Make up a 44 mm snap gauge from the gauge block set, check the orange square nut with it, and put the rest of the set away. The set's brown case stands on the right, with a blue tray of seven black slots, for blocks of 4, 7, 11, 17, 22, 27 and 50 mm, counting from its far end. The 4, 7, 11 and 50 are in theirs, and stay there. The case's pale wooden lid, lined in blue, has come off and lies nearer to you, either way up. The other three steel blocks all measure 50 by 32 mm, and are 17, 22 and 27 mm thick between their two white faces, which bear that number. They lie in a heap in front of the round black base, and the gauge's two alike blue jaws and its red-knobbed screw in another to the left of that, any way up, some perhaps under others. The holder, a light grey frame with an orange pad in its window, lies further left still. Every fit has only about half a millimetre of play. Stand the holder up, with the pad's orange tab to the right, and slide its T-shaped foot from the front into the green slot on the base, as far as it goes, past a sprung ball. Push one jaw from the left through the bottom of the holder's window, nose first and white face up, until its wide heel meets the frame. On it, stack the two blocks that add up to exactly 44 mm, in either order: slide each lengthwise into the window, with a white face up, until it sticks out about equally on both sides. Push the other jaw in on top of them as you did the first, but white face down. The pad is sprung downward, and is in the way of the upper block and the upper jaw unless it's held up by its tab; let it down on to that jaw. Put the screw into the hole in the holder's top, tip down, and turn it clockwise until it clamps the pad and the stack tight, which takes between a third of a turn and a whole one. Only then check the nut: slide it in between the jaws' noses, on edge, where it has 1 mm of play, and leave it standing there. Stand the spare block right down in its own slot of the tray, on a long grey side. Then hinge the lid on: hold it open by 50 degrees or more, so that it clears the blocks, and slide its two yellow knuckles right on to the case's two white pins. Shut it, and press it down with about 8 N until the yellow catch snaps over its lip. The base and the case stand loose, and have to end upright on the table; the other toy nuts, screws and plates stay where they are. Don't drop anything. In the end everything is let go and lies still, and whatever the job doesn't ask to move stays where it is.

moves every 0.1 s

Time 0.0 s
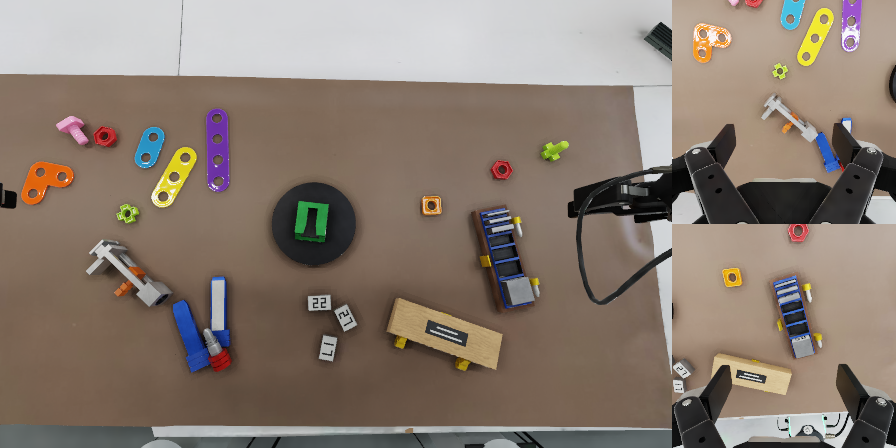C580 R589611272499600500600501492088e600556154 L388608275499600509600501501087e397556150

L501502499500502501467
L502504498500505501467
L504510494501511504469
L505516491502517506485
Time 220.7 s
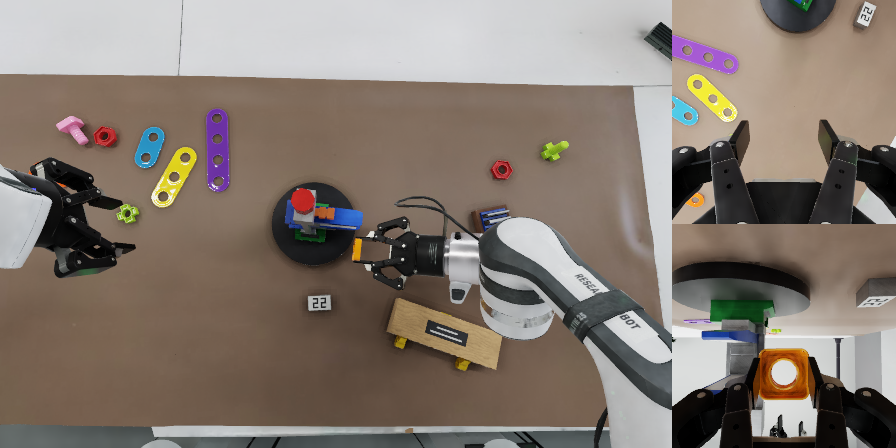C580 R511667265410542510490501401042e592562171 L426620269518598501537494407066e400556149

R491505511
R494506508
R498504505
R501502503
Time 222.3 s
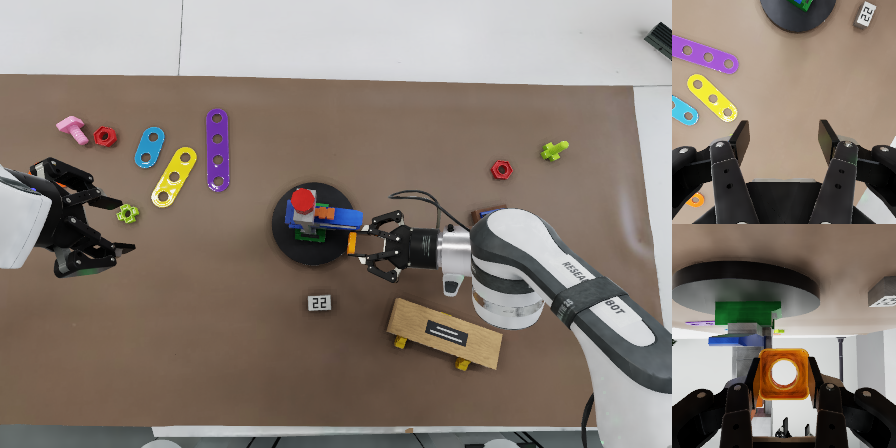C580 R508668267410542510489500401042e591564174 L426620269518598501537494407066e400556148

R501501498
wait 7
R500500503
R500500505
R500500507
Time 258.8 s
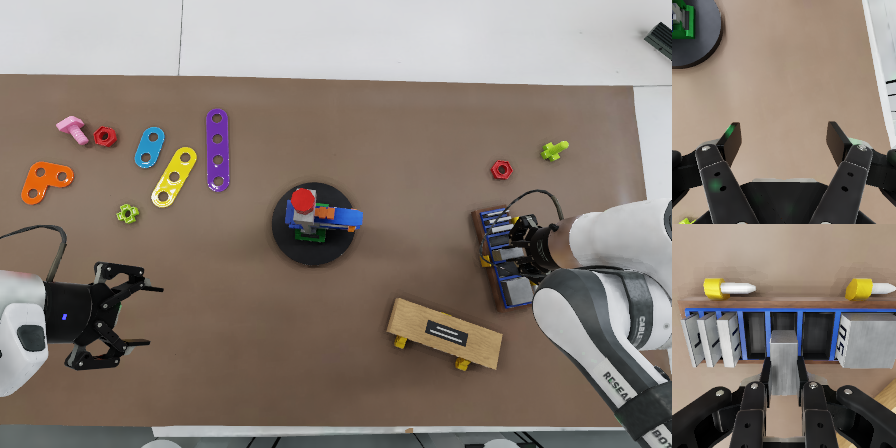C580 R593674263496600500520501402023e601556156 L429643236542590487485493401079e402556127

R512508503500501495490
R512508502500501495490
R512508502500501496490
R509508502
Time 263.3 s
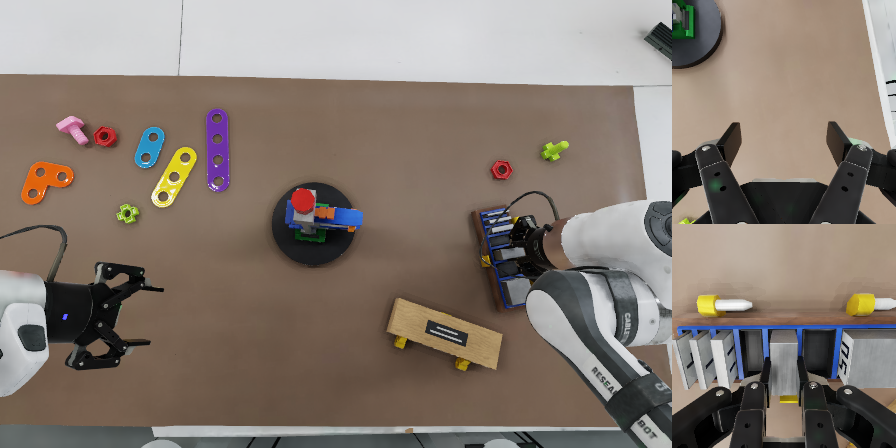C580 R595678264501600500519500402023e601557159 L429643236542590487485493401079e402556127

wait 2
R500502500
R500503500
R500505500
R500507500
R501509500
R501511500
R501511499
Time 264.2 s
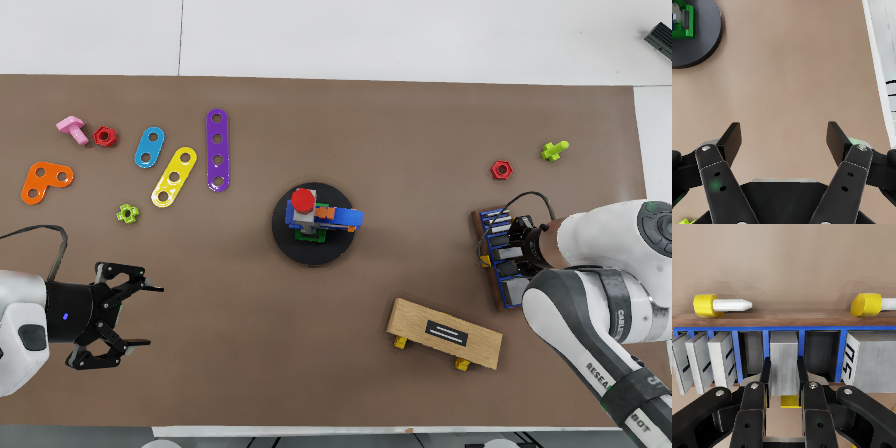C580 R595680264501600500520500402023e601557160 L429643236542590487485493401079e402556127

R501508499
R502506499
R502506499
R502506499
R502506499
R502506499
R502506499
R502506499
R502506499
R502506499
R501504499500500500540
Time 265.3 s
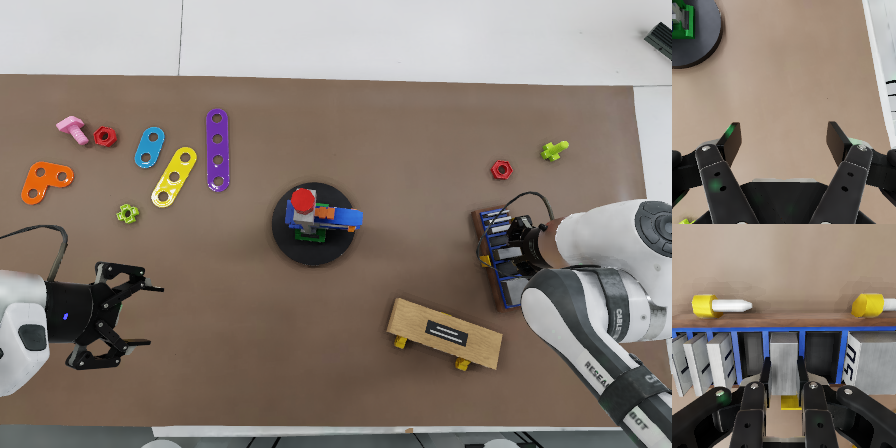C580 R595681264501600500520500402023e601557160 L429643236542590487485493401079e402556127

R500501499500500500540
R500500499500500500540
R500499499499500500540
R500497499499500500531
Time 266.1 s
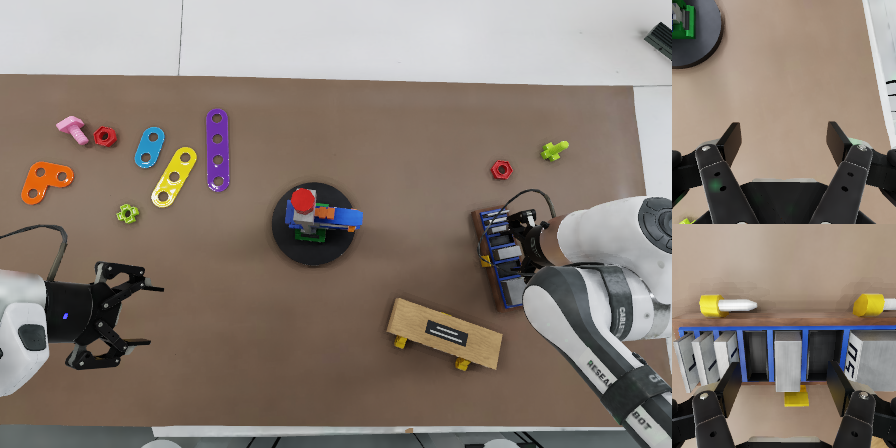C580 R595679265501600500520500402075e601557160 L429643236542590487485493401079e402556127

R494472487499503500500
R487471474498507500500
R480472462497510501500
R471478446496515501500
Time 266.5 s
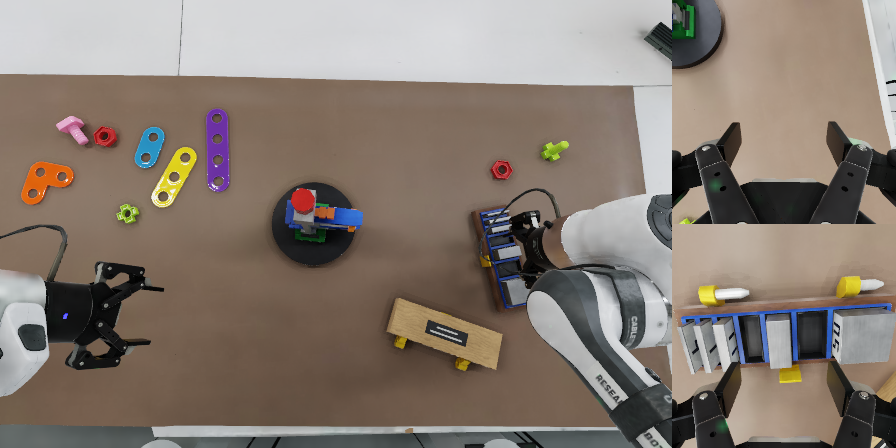C580 R592673262502600497512497401075e600556155 L429643236542590487485493401079e402556127

R464486434496518502500
R457495421495522503500
R453500413495524504500
R456505414495524504500
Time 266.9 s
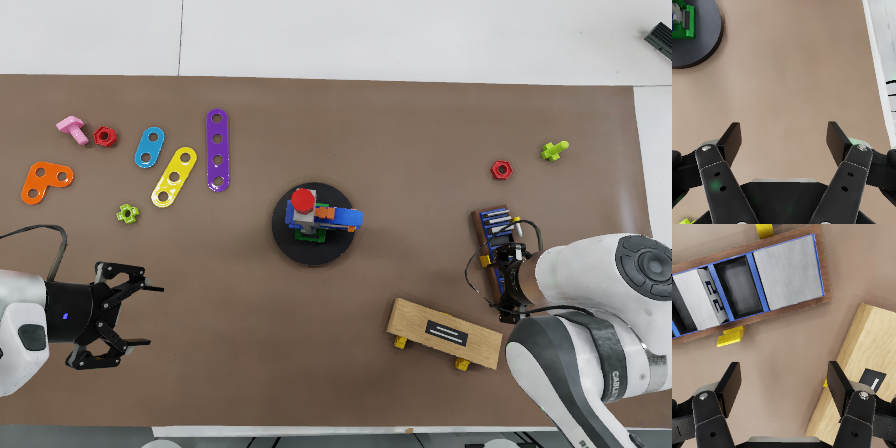C580 R579673244501600492491492401075e598554144 L429643236542590487485493401079e402556127

R460507419496523503500
R469510431497519503500
R475513441497516503500
R483514457499512503500
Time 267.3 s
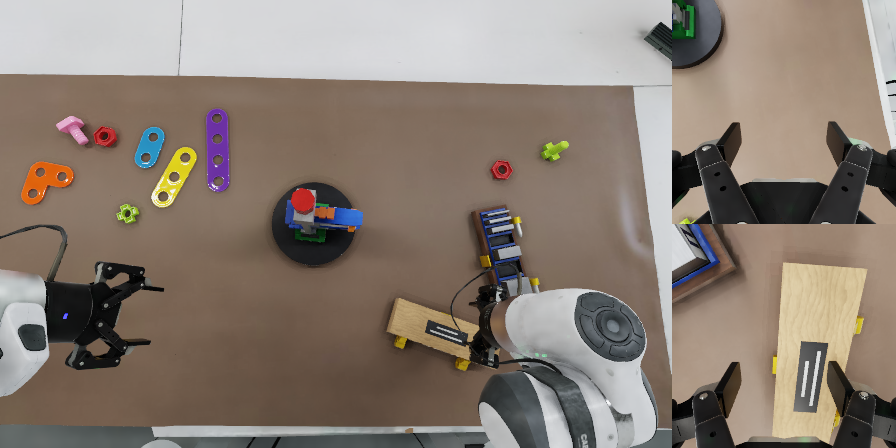C580 R570677226499599487473488404075e597554133 L429643236542590487485493401079e402556127

R488515470500509503500
R492512481501505503500
R494509486501503504500
R495504490501502504500
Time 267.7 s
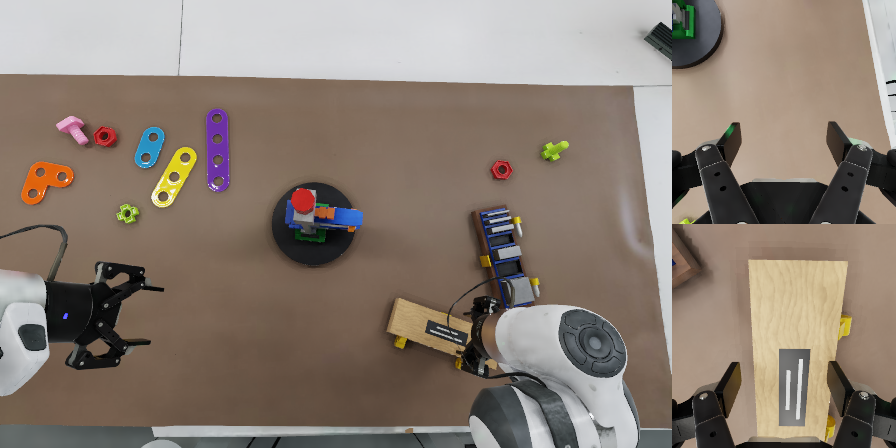C580 R568681222499599487469488406075e597554131 L429643236542590487485493401079e402556127

R495501491501502504500
R494499492500502504500
R494499492500502503500
R495499492500502503500
R495499492500502503500
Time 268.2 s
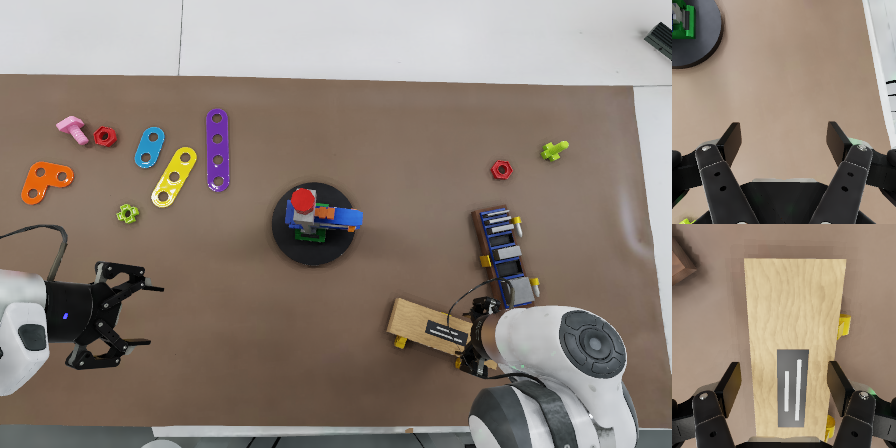C580 R568681221498599487468487406075e597554131 L429643236542590487485493401079e402556127

R496498493501501503500
R498498494
R499497496
R501497498
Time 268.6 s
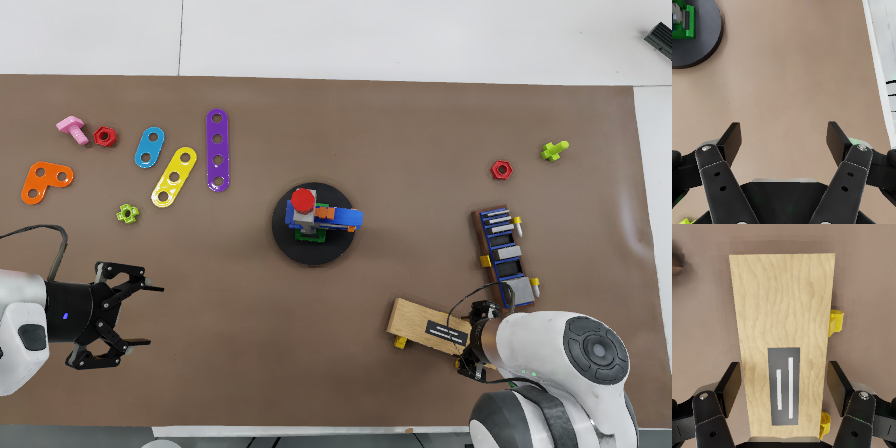C580 R567681219496599487467487407075e597554129 L429643236542590487485493401079e402556127

R501498499
hold
hold
R500501502
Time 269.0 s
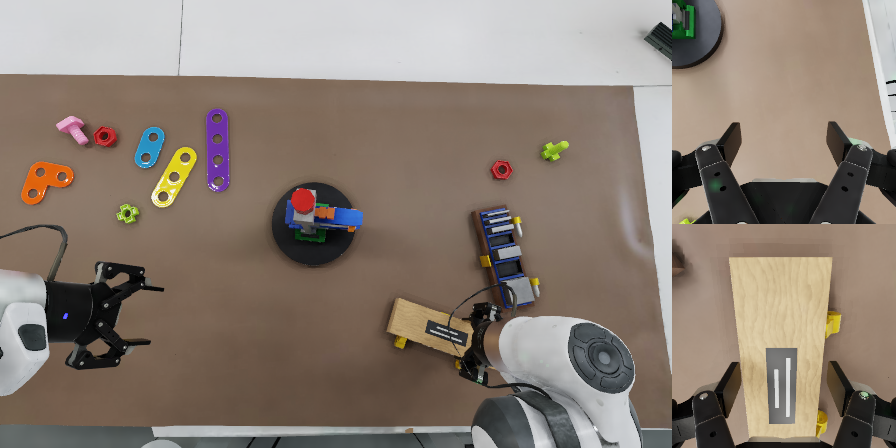C580 R567680219496599488468488406075e598554127 L429643236542590487485493401079e402556127

R500501502
R500501502
R500501502
R500501502
R500501502
R500501502
R500501502
R500501502
R500501502
R500501502
R500501502
R499505501499500500513
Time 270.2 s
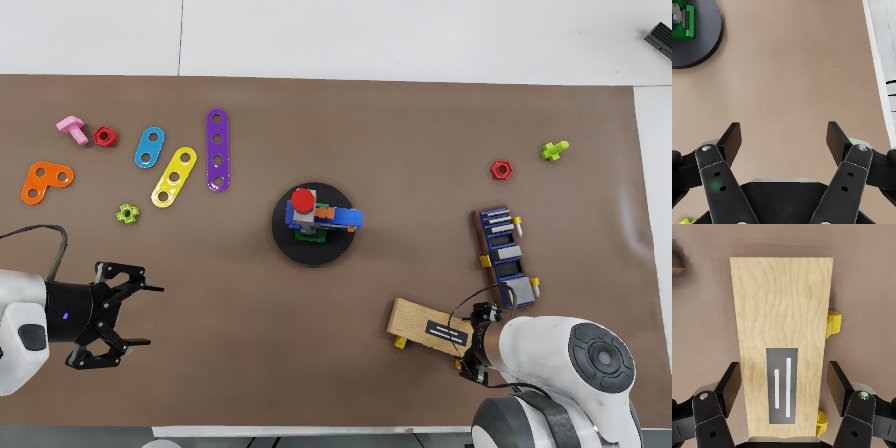C580 R567680219496599489468488406075e597554127 L429643236542590487485493401079e402556127

R499508501499500500513
R499511500499500500513
R499513500
R499511499
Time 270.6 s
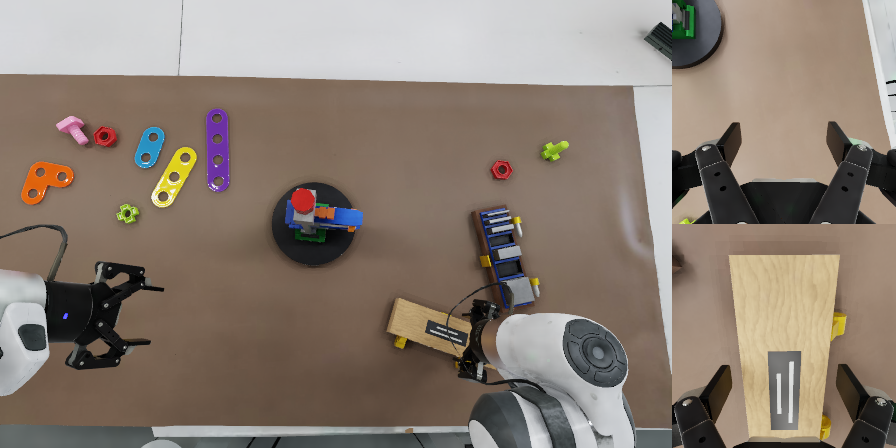C580 R567683219495599488468487406088e597554130 L429643236542590487485493401079e402556127

R499507499
R499504498
R499502498
R499501498
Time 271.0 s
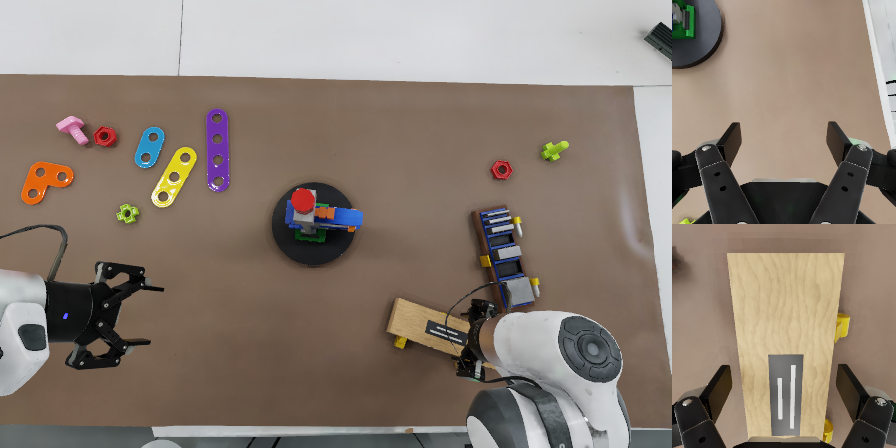C580 R567684219495599487468487406088e597554131 L429643236542590487485493401079e402556127

R499501498
R499501498
R499501498
hold
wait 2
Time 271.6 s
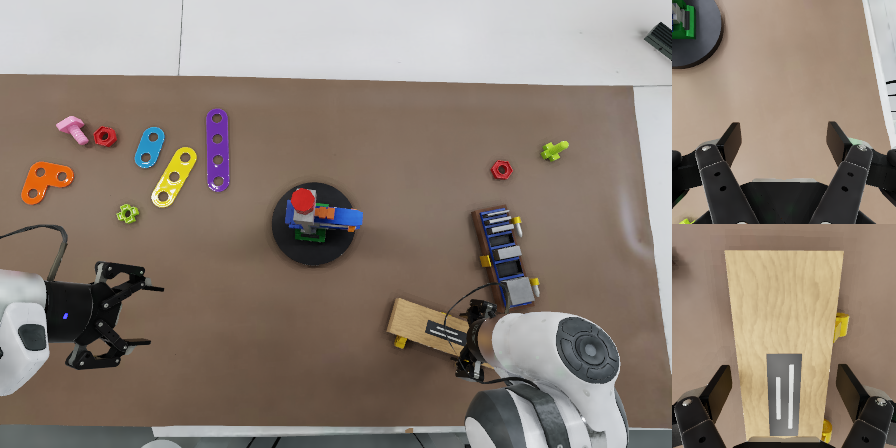C580 R567684219496599487468487406088e597554131 L429643236542590487485493401079e402556127

R501503499
R501506499
R500509499
R500511498
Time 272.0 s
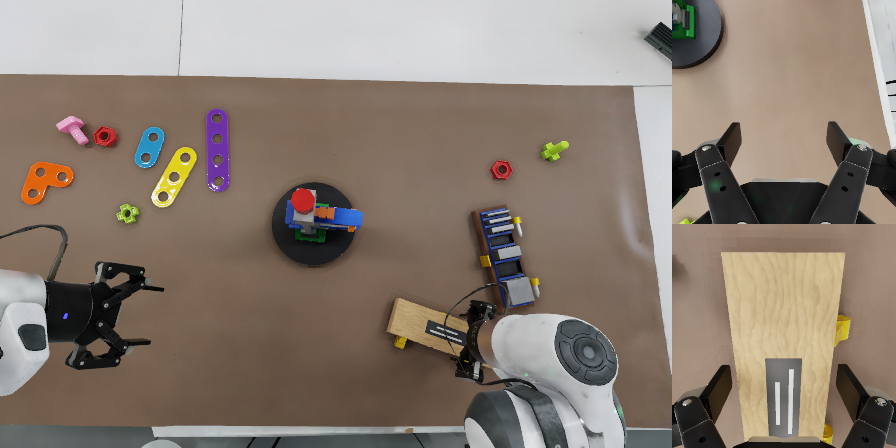C580 R567686219496599488468487406088e597554131 L429643236542590487485493401079e402556127

R499512499
R499512499
R499509500
R499506500
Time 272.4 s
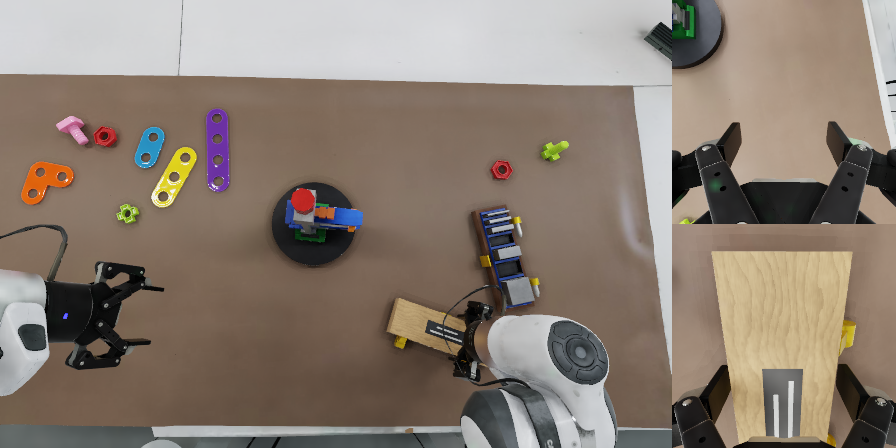C580 R567689218496599488468487406088e597554133 L429643236542590487485493401079e402556127

R499503501
hold
hold
hold
R499500501500500500460
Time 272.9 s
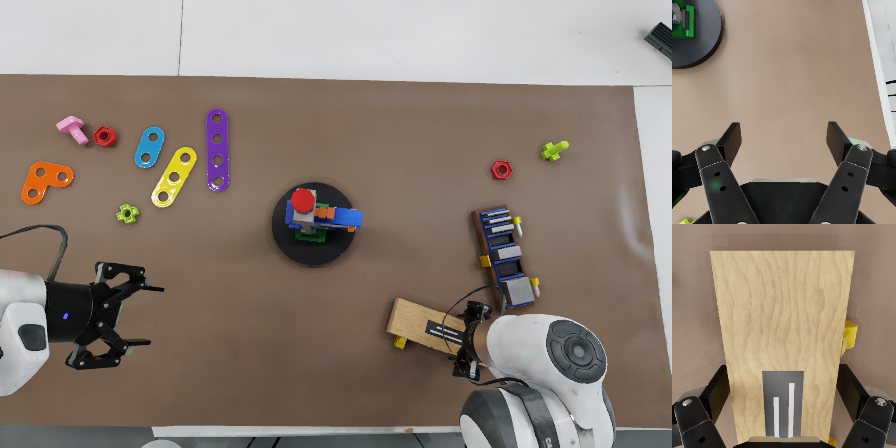C580 R567689218496599488468487406087e597554134 L429643236542590487485493401079e402556127

R499500501500500500460
R499500501500500500460
R499500500500500500460
R499500500500500500460
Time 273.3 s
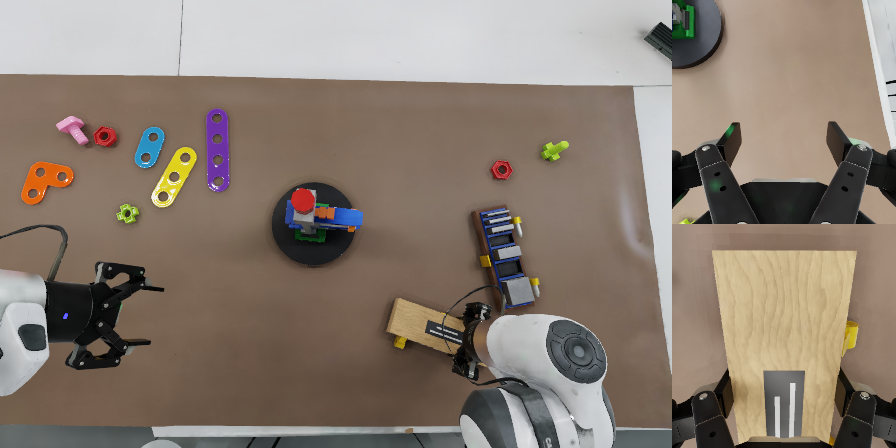C580 R567689218496599488468487406075e597554134 L429643236542590487485493401079e402556127

R499500500500500500460
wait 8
R500499500
R500498500
R500494500
R500490500
R500484500
R500477500
R501470501500499501490
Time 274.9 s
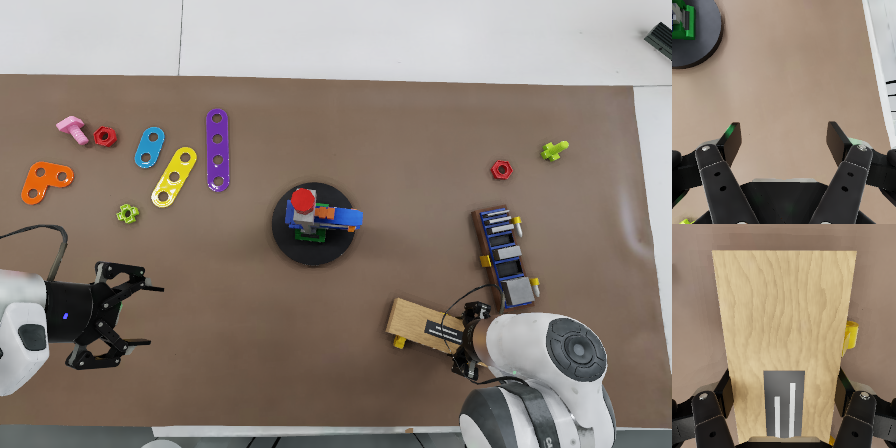C580 R566688219496599487468487406075e597554133 L429643236542590487485493401079e402556127

R503464501500498501490
R508459503501493504490
R513455505502488507490
R520453509503482511490
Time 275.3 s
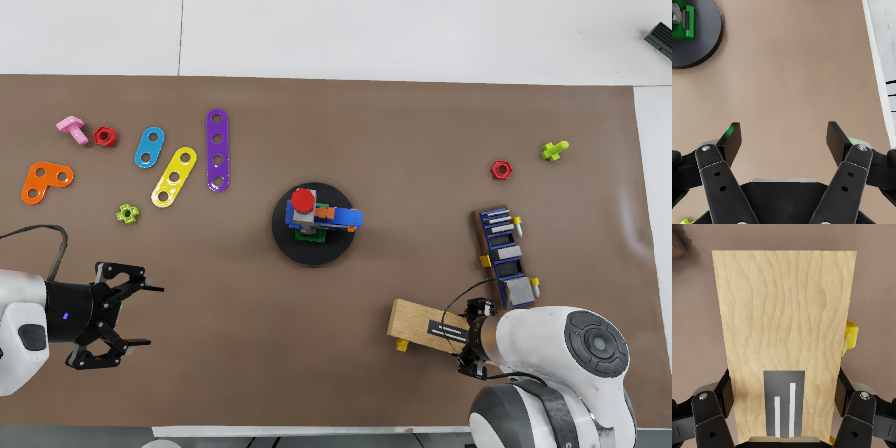C580 R566680221493599486476485404075e598554131 L429643236542590487485493401079e402556127

R523452512504477515490
R526451515505471518490
R527450518507466521490
R527449519508463523490
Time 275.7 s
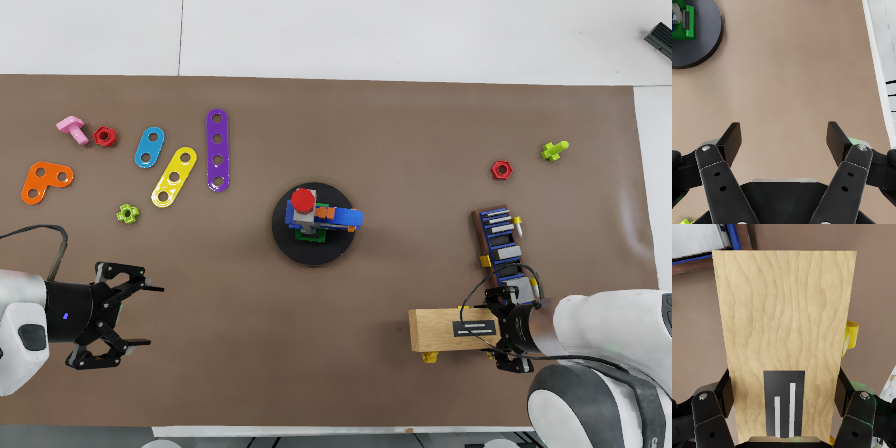C580 R574669227479597487508488401075e601554128 L429643236542590487485493401079e402556127

R526449520510463524490
R524450520512463524490
R523452521513463524490
R524459523514463524490
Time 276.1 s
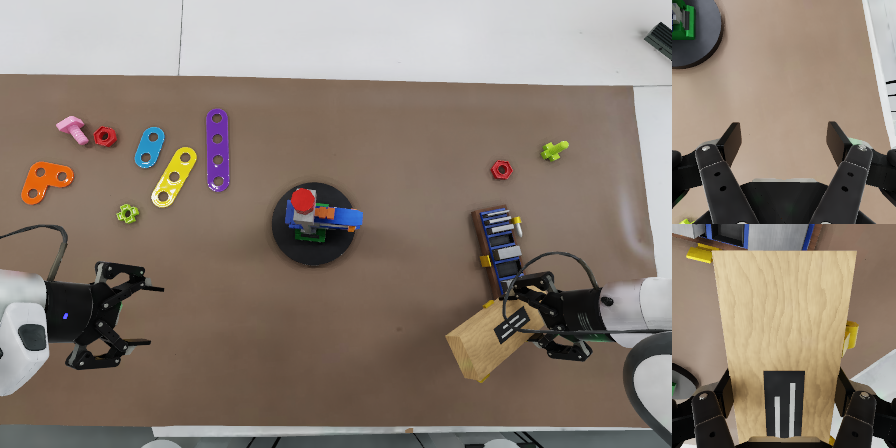C580 R582656233460591487546508411075e606554130 L429643236542590487485493401079e402556127

R525465526515464524490
R528477529517465524490
R529486531518465523490
R531498532520467523490
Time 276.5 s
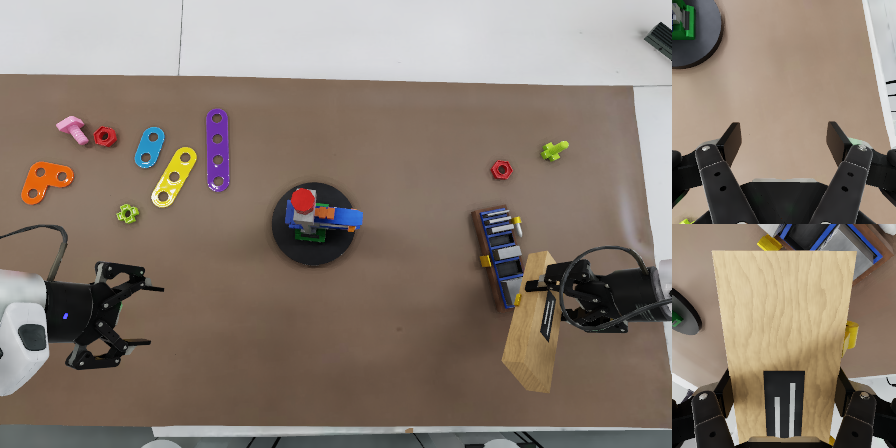C580 R590650241443581487568537437075e608554139 L429643236542590487485493401079e402556127

R532506533521467523490
R534512534523469523490
R536515535524470524490
R535517533524473522490
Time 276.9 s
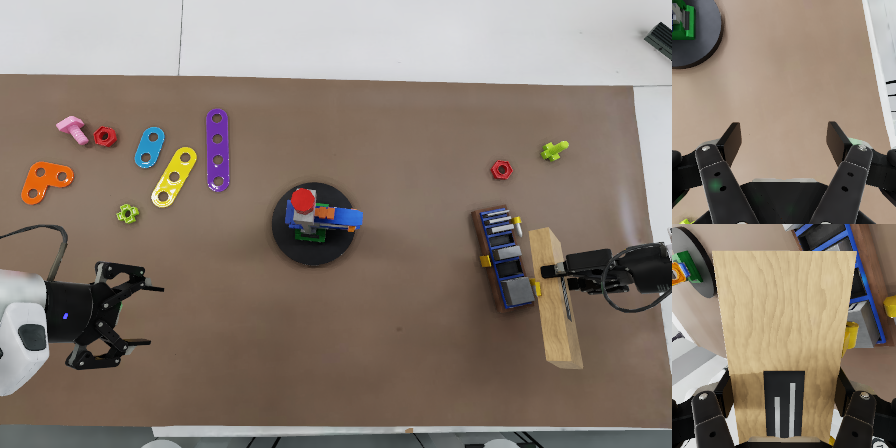C580 R598655251429569487570566473075e609557158 L429643236542590487485493401079e402556127

R535517531523475521490
R530516526520479518490
R524514522517482516490
R516513515513487512490
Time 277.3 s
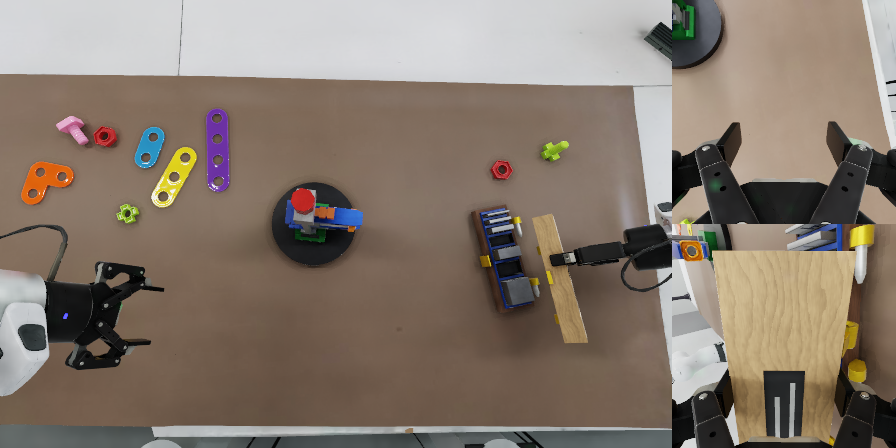C580 R605663259421559485559580502075e610565176 L429643236542590487485493401079e402556127

R510512509509491509490
R503509503505494506490
R499506499502496504490
R498502497501498503490
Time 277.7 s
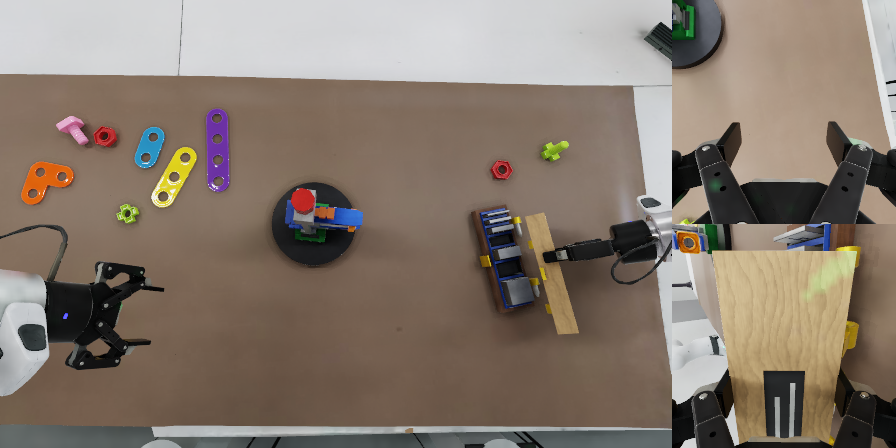C580 R606671261419556483555583510075e611569184 L429643236542590487485493401079e402556127

R499500497
R501498497
R502497497
R503495497
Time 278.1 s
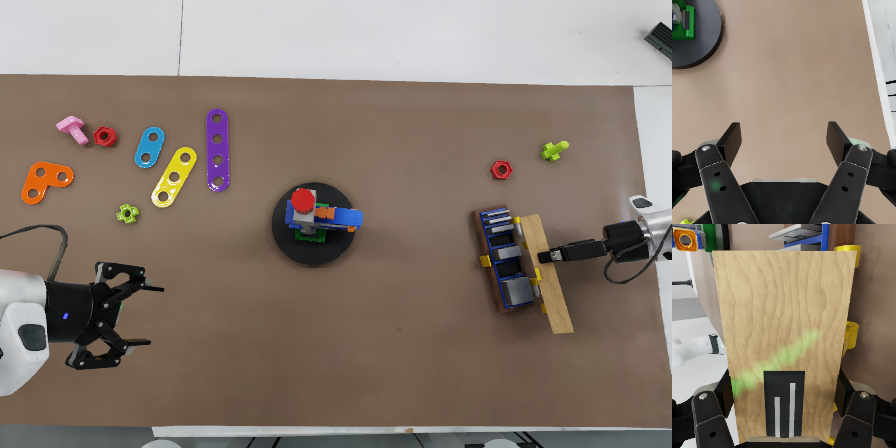C580 R605673261419555483554583510075e611570185 L429643236542590487485493401079e402556127

R503493497
R503492497
R503492497
R503492497
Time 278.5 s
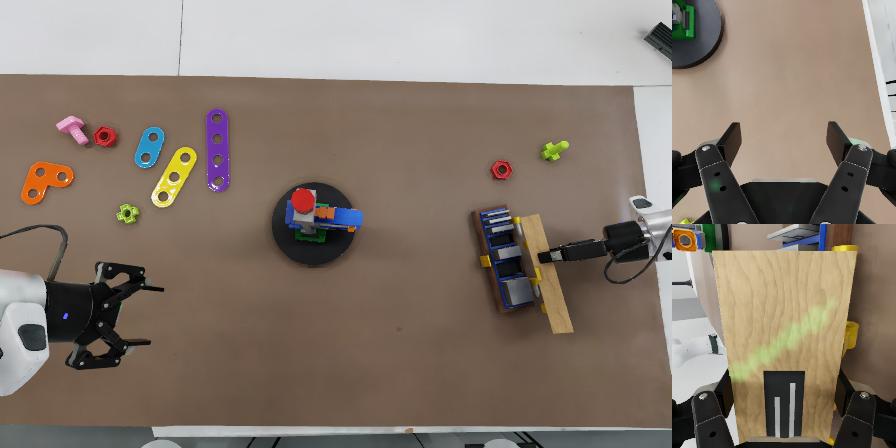C580 R605673261418555483554583511075e611570185 L429643236542590487485493401079e402556127

R501492497
R500492497
R498492497
R498494498
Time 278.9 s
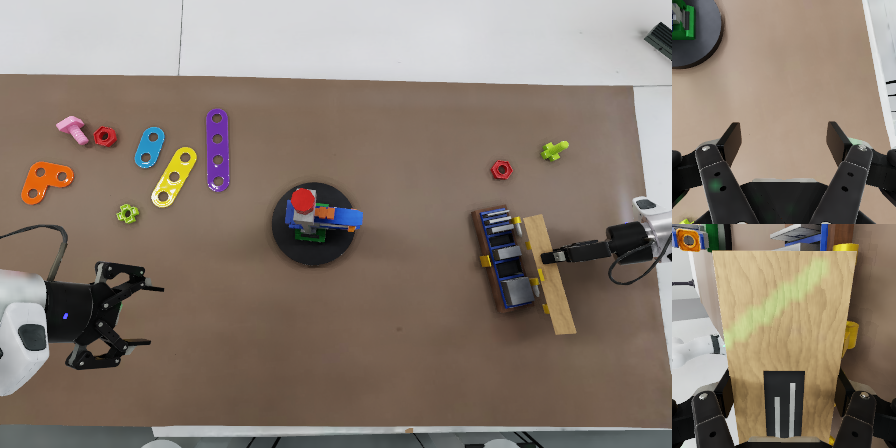C580 R606672261418555483554584511075e612570185 L429643236542590487485493401079e402556127

R498496499
R499498498
hold
R499502498
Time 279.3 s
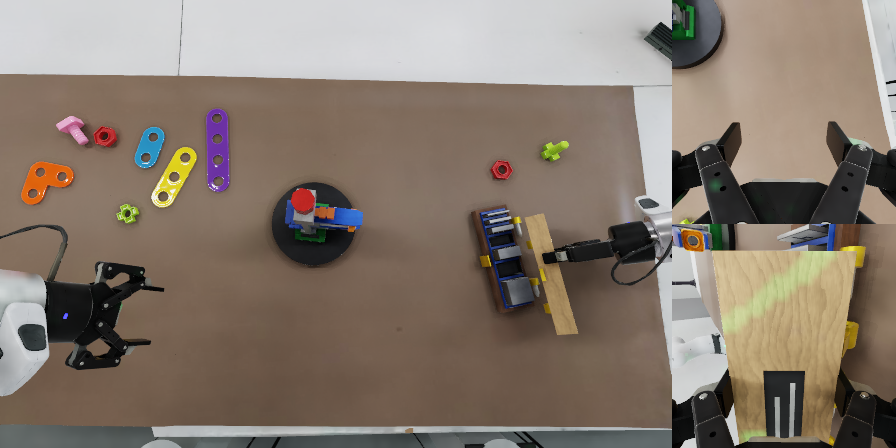C580 R606670261418554484553584511075e612570184 L429643236542590487485493401079e402556127

R500502498
R500502498
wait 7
R499502502
R497505503
R495507504
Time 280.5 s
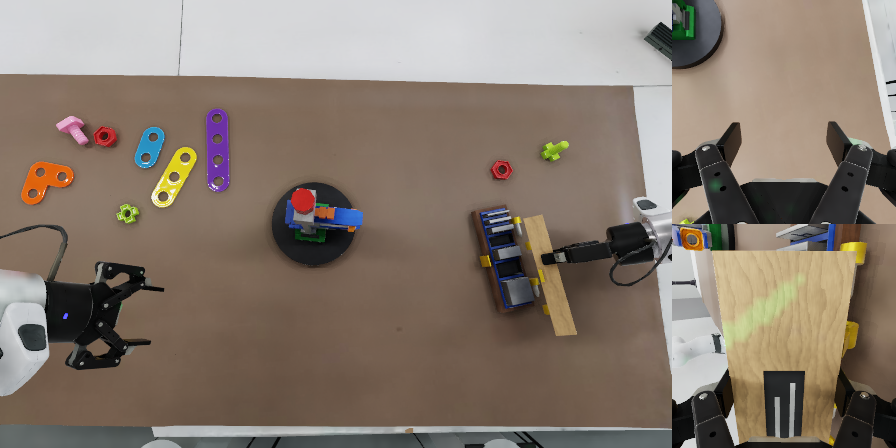C580 R605671260418554483553584511075e611570184 L429643236543590487485493401079e402556127

R494509505500499499490
R493510505
R494511506
R496511506
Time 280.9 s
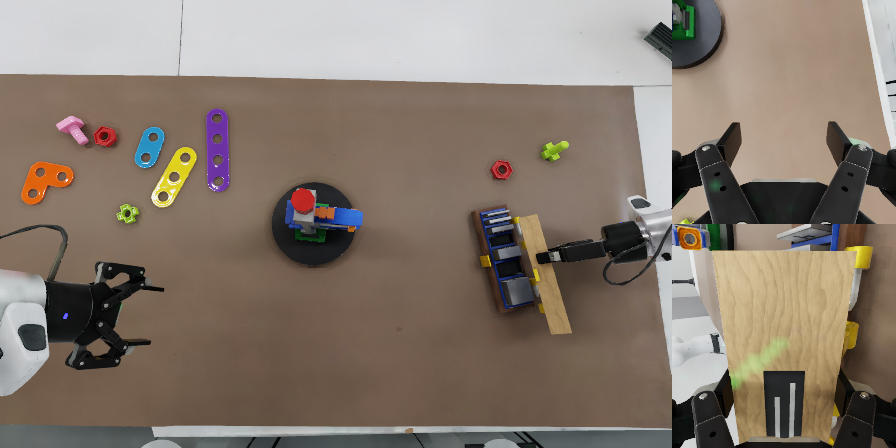C580 R603672261418555483553584512075e611570184 L429643236543590487485493401079e402556127

R498510505
R499509505
R499508505
R500508505
R500508505
R499508505
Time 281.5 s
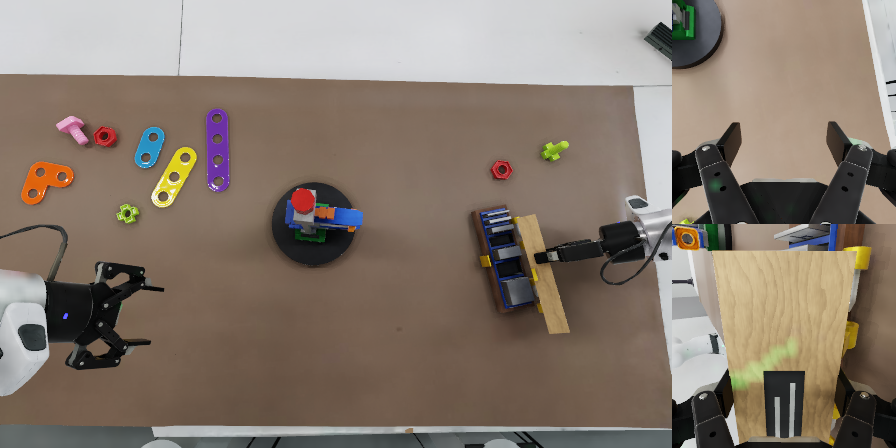C580 R603673261418555483554584512075e611570185 L429643236543590487485493401079e402556127

R499506505
R499504505
R500501504
R502499503
